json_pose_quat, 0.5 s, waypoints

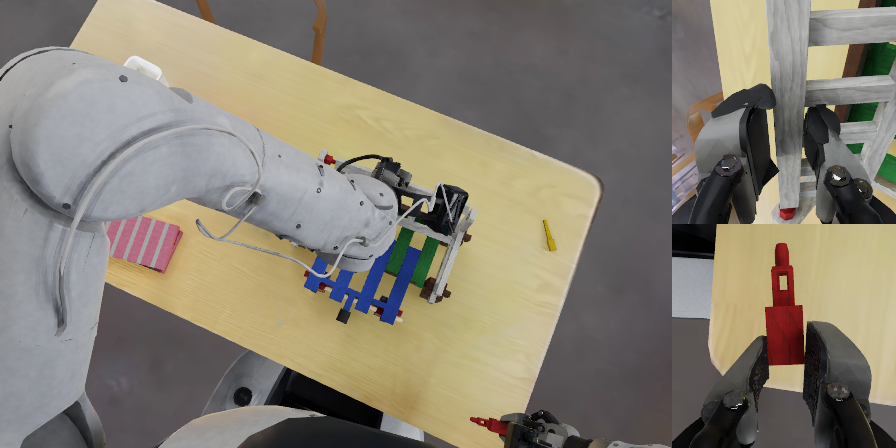R 179 -283 61, -7 59 -80, 99 10 0, 20. L 473 56 168, 55 -8 -83, -84 -6 -54, 16. Camera 204 42 920, 22 9 -97, 39 -92 0
{"right": {"position": [0.179, -0.283, 0.061], "rotation": [0.234, -0.636, -0.705, -0.209], "gripper": 0.020}, "left": {"position": [0.473, 0.056, 0.168], "rotation": [0.167, -0.689, 0.664, -0.237], "gripper": 0.016}}

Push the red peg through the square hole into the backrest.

{"right": {"position": [0.179, -0.284, 0.060], "rotation": [0.235, -0.635, -0.707, -0.205], "gripper": 0.000}, "left": {"position": [0.472, 0.059, 0.167], "rotation": [0.168, -0.689, 0.665, -0.235], "gripper": 0.000}}
